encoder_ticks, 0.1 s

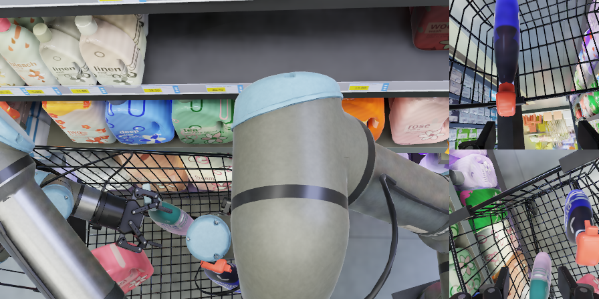R joints -17 -132 -133 -3 72 199, 325 31 -303, 27 -8 -96, -77 58 -26, 52. L joints -68 -150 -112 -62 57 343, 384 166 -366, -40 -75 -52, 86 -51 8, 81. Camera 4 -7 860, 40 -1 -92, -27 -96 -10
1857,548,532,2010,2870,4311,52,1276,344,771,1347,2698,5948,81

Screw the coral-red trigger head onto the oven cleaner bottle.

done
